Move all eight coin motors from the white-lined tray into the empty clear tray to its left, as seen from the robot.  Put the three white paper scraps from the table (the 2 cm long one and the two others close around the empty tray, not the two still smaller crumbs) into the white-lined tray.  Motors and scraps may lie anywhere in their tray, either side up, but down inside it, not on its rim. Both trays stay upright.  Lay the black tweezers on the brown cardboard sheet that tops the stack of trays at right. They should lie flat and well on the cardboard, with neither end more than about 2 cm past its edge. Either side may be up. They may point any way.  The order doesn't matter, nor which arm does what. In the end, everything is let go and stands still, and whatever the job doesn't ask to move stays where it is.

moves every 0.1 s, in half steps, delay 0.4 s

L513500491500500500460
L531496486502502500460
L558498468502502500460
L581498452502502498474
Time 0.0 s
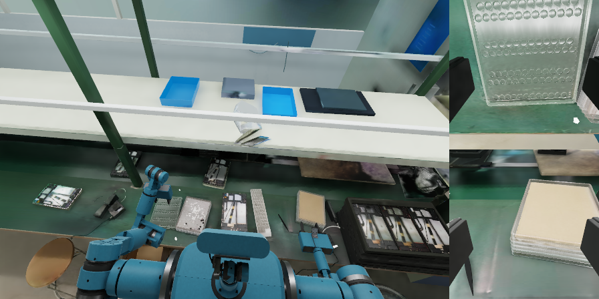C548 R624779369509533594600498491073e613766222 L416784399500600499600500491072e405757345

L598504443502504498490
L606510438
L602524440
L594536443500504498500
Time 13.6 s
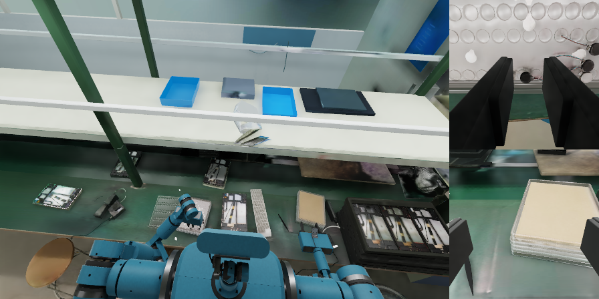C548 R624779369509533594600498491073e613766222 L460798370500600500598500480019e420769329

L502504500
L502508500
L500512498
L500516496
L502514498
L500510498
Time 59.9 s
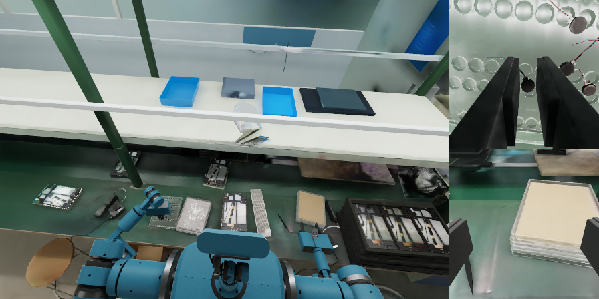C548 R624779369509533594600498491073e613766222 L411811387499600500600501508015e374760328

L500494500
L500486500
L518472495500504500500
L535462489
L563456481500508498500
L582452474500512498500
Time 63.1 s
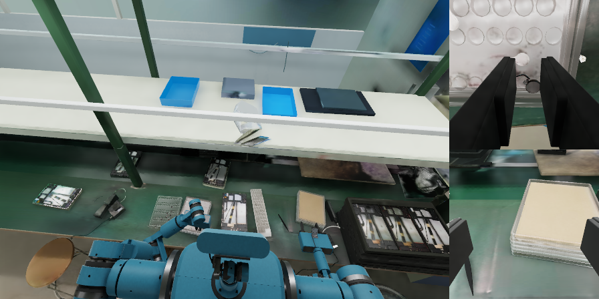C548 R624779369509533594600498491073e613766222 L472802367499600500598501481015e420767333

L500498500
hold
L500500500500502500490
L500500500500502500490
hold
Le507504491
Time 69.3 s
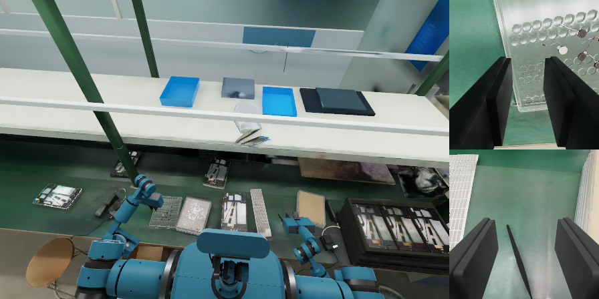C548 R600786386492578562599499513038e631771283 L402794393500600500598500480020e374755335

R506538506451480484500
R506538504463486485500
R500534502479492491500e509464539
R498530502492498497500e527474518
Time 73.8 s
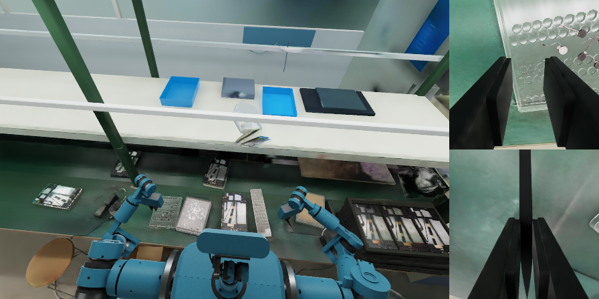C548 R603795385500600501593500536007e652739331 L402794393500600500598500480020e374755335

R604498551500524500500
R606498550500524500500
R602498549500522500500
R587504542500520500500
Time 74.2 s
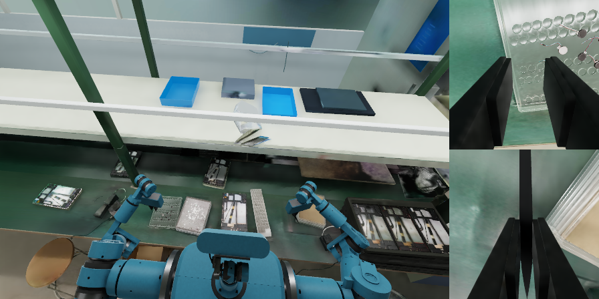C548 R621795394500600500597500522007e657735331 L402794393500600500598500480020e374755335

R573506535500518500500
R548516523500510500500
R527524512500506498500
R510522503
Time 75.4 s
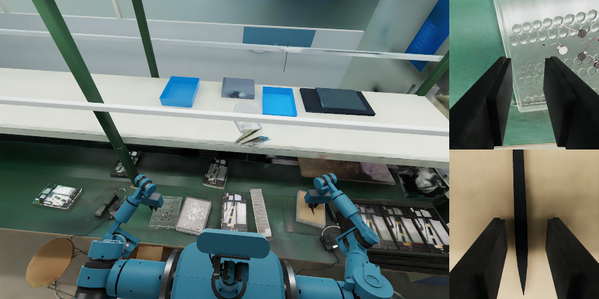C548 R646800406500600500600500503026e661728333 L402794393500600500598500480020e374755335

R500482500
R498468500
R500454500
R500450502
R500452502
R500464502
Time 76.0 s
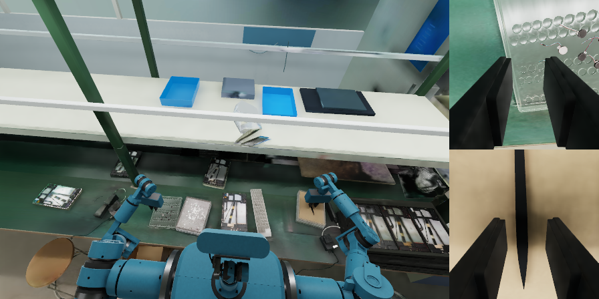C548 R646797406500600500600500503026e662727333 L402794393500600500598500480020e374755335

R500476502
R500488502
hold
hold
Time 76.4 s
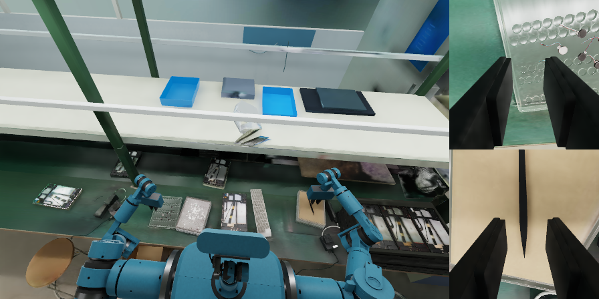C548 R646787406500600500600500503026e663724334 L402794393500600500598500480020e374755335

hold
hold
hold
hold
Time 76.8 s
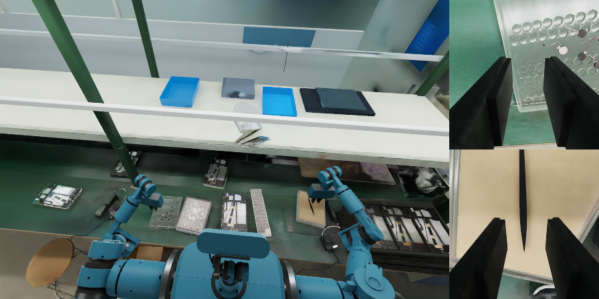C548 R646785406500600501600500503026e664723335 L402794393500600500598500480020e374755335

hold
hold
hold
hold
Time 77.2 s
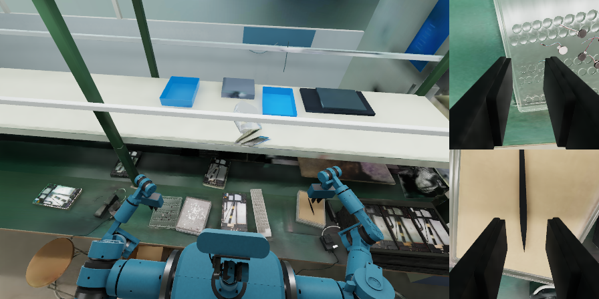C548 R646785406500600501600500503026e664723335 L402794393500600500598500480020e374755335

hold
hold
hold
hold
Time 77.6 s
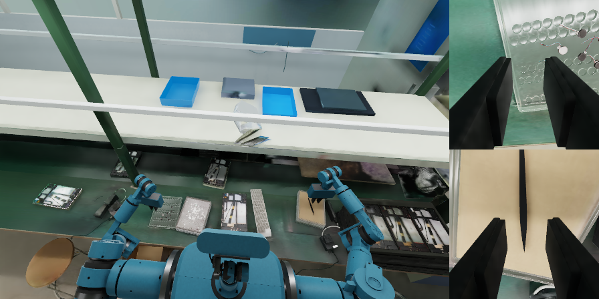C548 R646785406500600501600500503026e664723335 L402794393500600500598500480020e374755335

done
